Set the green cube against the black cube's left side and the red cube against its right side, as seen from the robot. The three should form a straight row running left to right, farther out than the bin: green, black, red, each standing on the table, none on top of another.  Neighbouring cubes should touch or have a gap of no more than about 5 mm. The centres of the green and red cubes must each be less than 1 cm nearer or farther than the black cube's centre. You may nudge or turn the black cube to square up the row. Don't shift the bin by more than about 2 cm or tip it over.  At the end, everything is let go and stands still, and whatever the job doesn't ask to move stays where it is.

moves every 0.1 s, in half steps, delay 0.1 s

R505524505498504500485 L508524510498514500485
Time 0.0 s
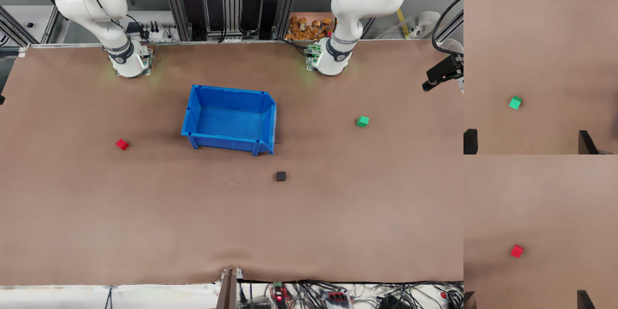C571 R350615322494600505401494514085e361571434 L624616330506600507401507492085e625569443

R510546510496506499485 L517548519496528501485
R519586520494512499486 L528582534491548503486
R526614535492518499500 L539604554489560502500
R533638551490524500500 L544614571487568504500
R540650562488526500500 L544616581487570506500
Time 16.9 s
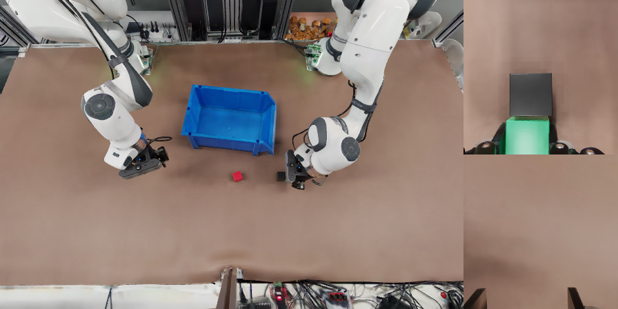C571 R419702304503599485406497465070e370584409 L559737305474597501503500600034e599602396

R485480493497500493500 L501496506
R510484490497500493500 L501496506
R519486487497500491500 L501496506
R517488485496500491500 L501496504
R513486482496500491500 L501496504
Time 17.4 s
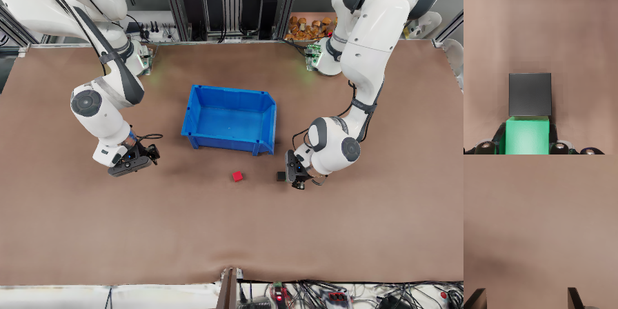C571 R415701305503599485406497465070e368582411 L559737305474597501503499600034e600602396

R509488483497500493500 L502496502
R504492489 L502496502
R502494490 L502496502
R501496492 L502496502
R501498492 L502496502
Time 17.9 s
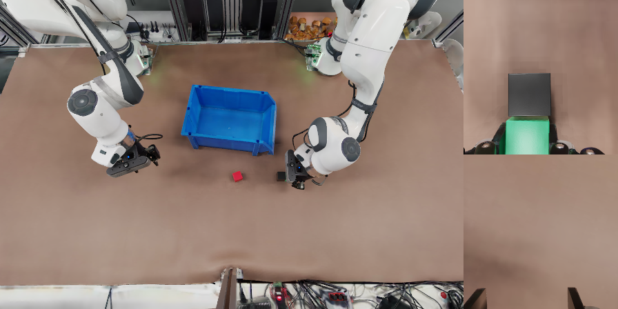C571 R417699304506598484406500465070e368581412 L559737305474597502503499600034e600602396

R501500494 L502496502
R501500496 L504498503
L504500503
L503502505
R500504500 L503502505
R500504500 L503502505
R500504500 L504502503
R500504500 L504502503
R500504500
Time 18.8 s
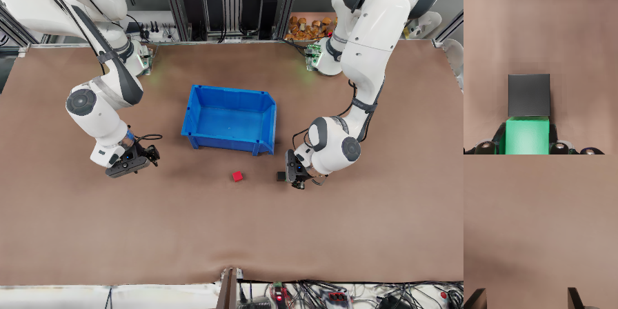C571 R417699303506598483406500465070e368581412 L559737305474597502503499600034e600601396

R502504500
hold
hold
hold
hold
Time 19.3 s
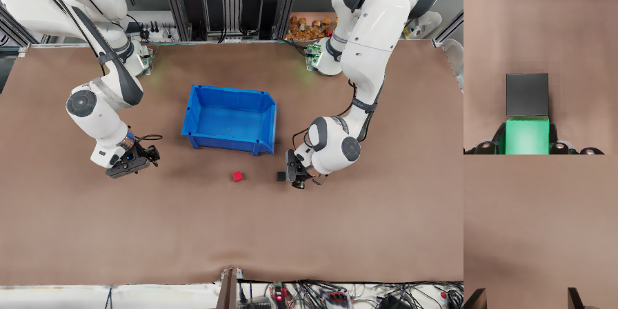C571 R417699303506598484406500465070e368582411 L559737305474597502503499600034e600601396

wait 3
L498502500
L496504499
L492506499
L490508498
L490508498
L490508498
L492508497
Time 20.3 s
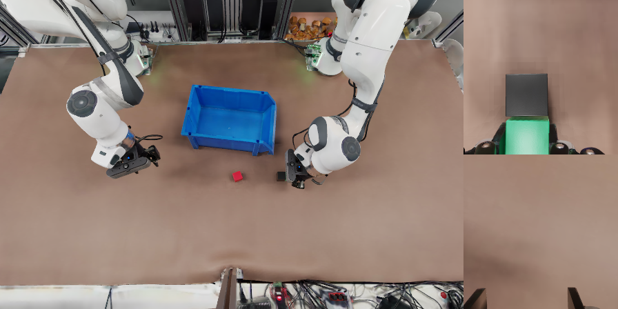C571 R417699303506598484406500465070e368582411 L559737306474597502503499600034e600601396

L492508497
L494508497
L497508495
L497508495
L499508496
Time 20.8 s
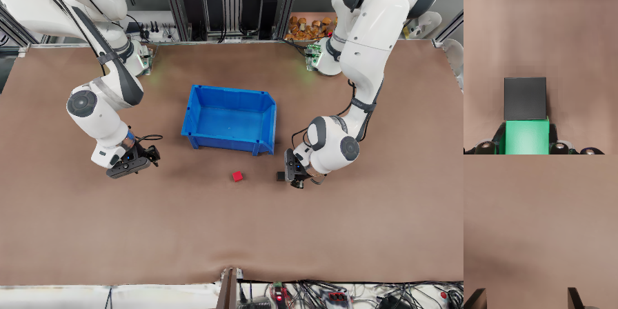C571 R417699303506598484406500465070e368582411 L558737306474597502503499600034e599601396

L499506496
L499504496
L499504496
L499504496
L499504496
L499504496
L499504496
L499504496
L499504496
L498504498
L500504498
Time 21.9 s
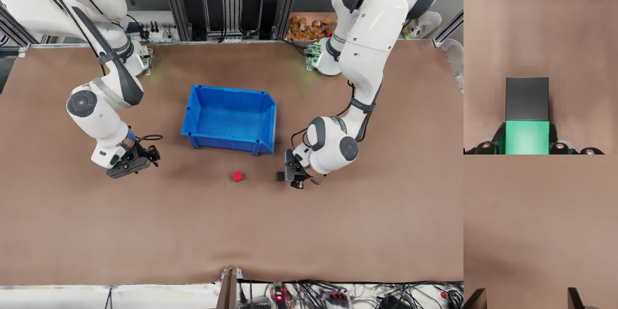C571 R417699303506598484406500465070e368582411 L558737305474597501503499600034e599602396

L500504500
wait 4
L500504500500500500536
L500504500500500500536
L500504500500500500536
L500500500500500500528
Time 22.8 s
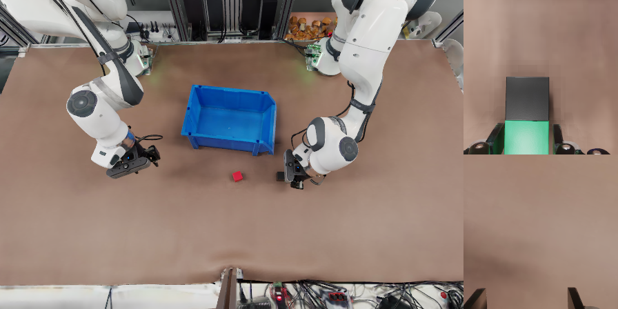C571 R417699303506598484406500465070e368582411 L558738305475597502503499600048e599602396

L498490498500500500516
L498482498500500502505
L498482500
L501486504
L503488507
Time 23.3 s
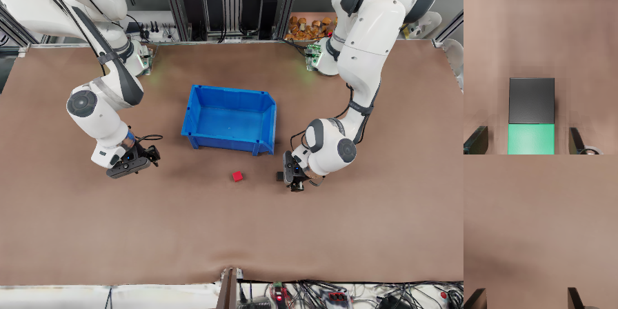C571 R417699303506598484406500465070e368582411 L558739304475597501503500600070e598603395

L503490509
L503492509
L504494511
L504496511
L504472511
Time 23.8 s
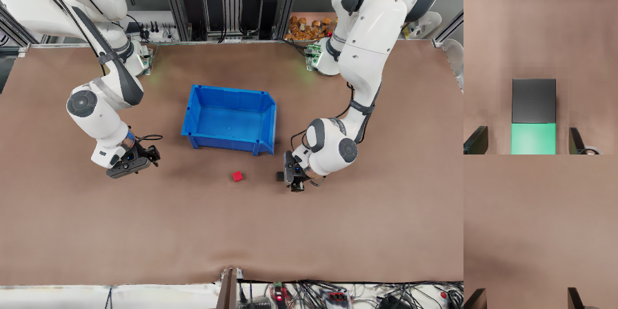C571 R417699303506598484406500465070e368582411 L558738304474597501503500600070e599602396

L503446509
L493400507499494496500
L487366506500488490500
L444366506499480484500
L401380508500476480500
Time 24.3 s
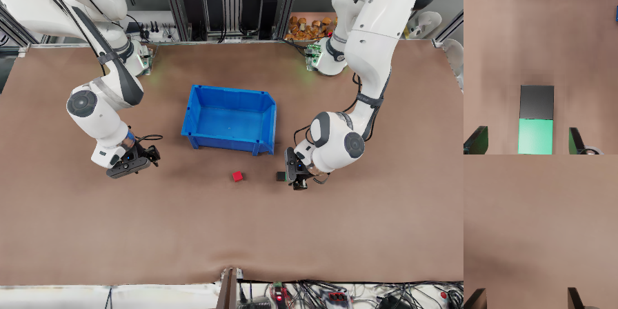C571 R417699303506598484406500465070e368582411 L556721304477597501497498600070e598597401

L355428506500472478500
L328470497500472478500
L316502485500470478500
L314522470500470476500
L322540460500472476500
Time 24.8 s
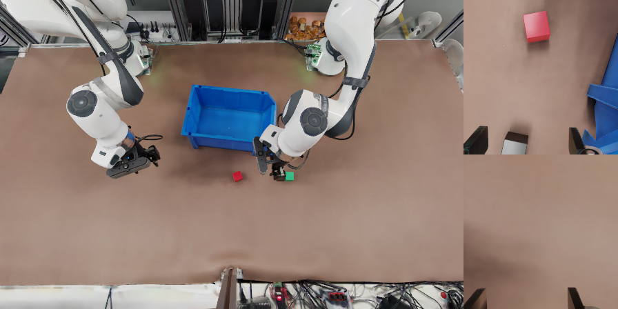C571 R417699303506598484406500465070e368582411 L530708310487599501479497598070e589596408

L327550454500474476500e395680442
L364566453497482481500e417676444
L398580457497488485500
L436570462496494491500
L463548471495500495500
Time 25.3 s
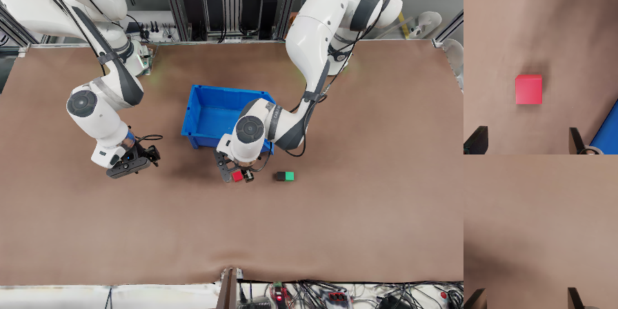C571 R417699303506598484406500465070e368582411 L505717307499600503463497593070e574616402

L476526475
L483508483
L484504487
L484506489
L483510491
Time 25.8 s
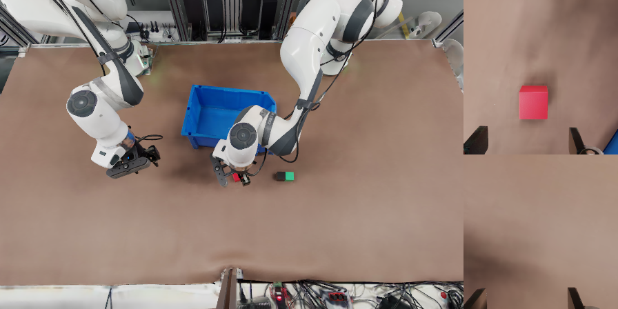C571 R417699303506598484406500465070e368582411 L504719305500600502463498593070e572623400

L485510491
L489508494
L494502497
L498496498
L500494500
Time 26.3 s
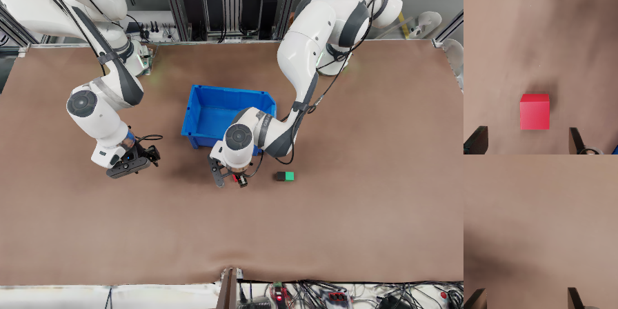C571 R417699303506598484406500465070e368582411 L502721304501600500464500593070e571626400

L502494500
L504496503
L503498505
L503498505
L501498504
L501498504
L501498504
L501498504
L501516504
L501536506
L501554506
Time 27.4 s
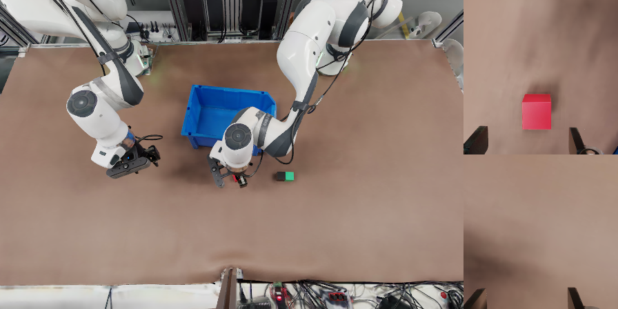C571 R417699303506598484406500465070e368582411 L502720304501600500464500593070e571626400

L497568504
L492574501
L488576498
L489574496
L487568496
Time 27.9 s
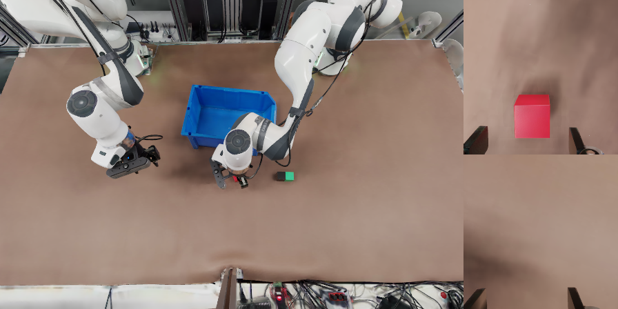C571 R417699303506598484406500465070e368582411 L504730305503600501464500593070e570630399

L487548494499500506500
L485530493499500506500
L483514491499500508500
L481506491499500508500
L481506491499500508500
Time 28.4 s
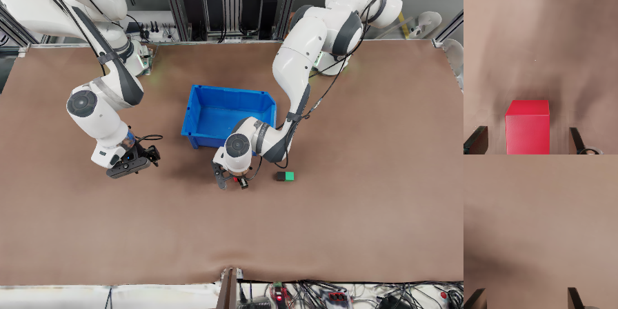C571 R417699303506598484406500465070e368582411 L505737306504600501465500594070e570633399

L481506491499500508500
L483508491499500506500
L489508494
L493508495
L494506497
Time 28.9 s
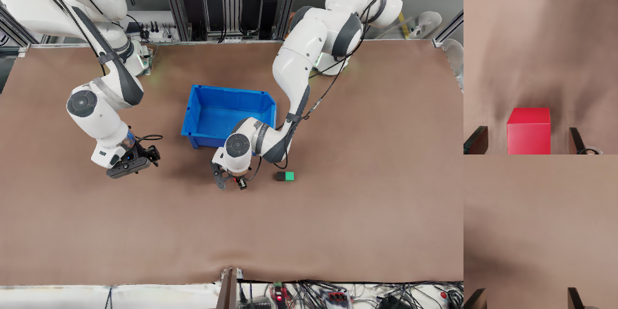C571 R417699303506598484406500465070e368582411 L503737305502600500465500594070e570634398

L496502499
hold
hold
hold
hold
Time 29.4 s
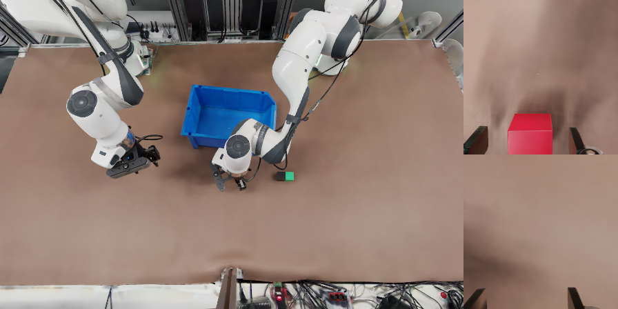C571 R417699303506598484406500465070e368582411 L502738304500600500464500593070e570635398

L504500503
L504500503
L504500503
L504500503
L504500503
L504500503500500500460
L504500503500500500460
L504500503500500500460
L504500503500500500460
L504500503500500500461
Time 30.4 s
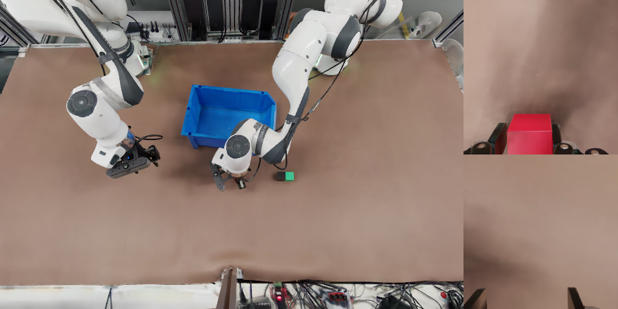C571 R417699303506598484406500465070e368582411 L502738304500600500465500594034e570635398

L504500503500500500466
L504500503500500500466
L504500503500498500466
L504500503
L504500503
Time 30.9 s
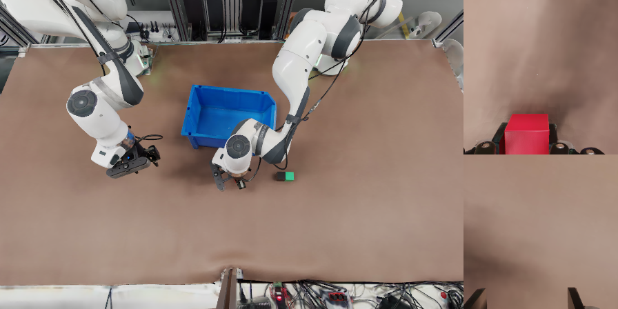C571 R417699303506598484406500465070e368582411 L502738304500600500465500594034e570635398

L504500503
hold
L502474502
L500448502
L500424500500488498490
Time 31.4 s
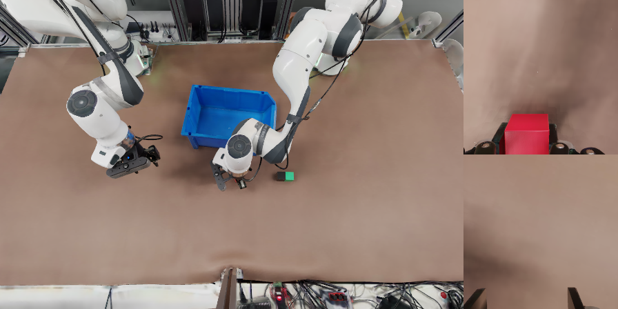C571 R417699303506598484406500465070e368582411 L503737305500600500464500593034e570633398

L502406500500478498490
L506414503500458498490
L507430505499442496490
L511446508499432496490
L513458508499430496490
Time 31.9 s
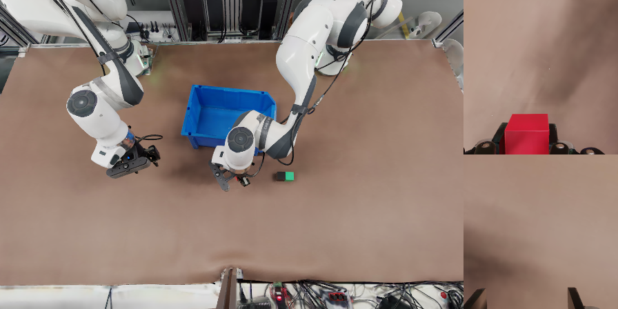C571 R417699303506598484406500465070e368582411 L503724304500600499446500584034e571626400

L515462507501428496490
L517464505501428496490
L522464504501428496490
L524464504499428496490
L525468507499428496490
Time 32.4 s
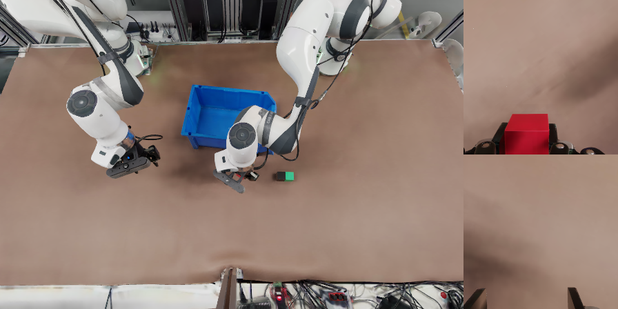C571 R417699303506598484406500465070e368582411 L508719304502600499413502549034e570622403

L527470509501428496490
L528476511501428496490
L529480509501428496490
L529484509501428496490
L529486509501428496490
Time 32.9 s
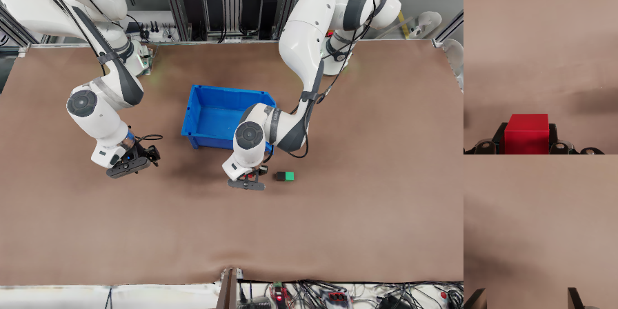C571 R417699303506598484406500465070e368582411 L514716304504600500401504510034e570619405

L529488509501430496490e505484505
L527488509501430496490e506484503
L527490509503430496490
L529490507503428496490
L530490505503428496490
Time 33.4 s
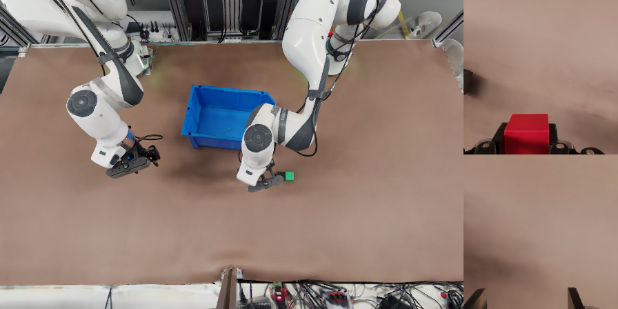C571 R417699303506598484406500465070e368582411 L521716304505600502406505465034e571616406

L528492505503428496490
L525494507503430496490
L523494506503430496490
L523496508503430496490
L523498508503430494490
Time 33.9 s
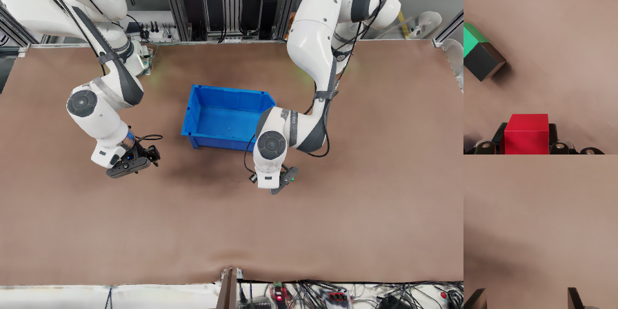C571 R417699303506598484406500465070e368582411 L528717304504600506432507427034e572615405

L521500508503430494490
L519502508503430496490
L517506507503430496490
L515510507503430496490
L509518506503440496490
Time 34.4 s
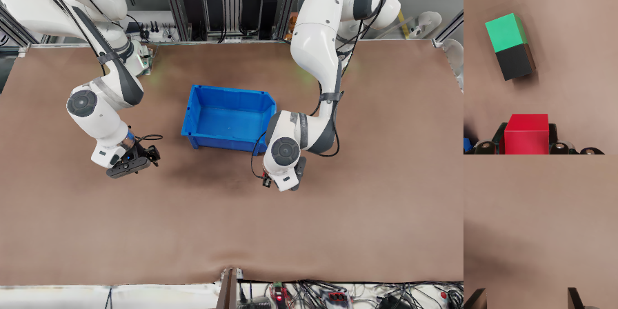C571 R417699303506598484406500465070e368582411 L535720305501600510475510404034e573614405

L503526505503452496490
L495520503500470498490
L490512498498484498490e498508498
L487504494496492497490
L483500491
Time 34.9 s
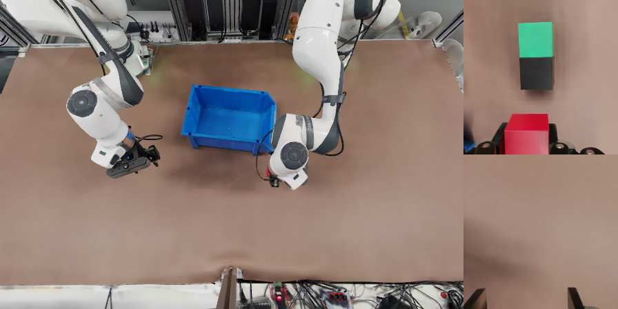C571 R417699303506598484406500465070e368582411 L538724307499599512495512401034e573614405

L481498492
L481496492
L483496493
L487496492
L496496491
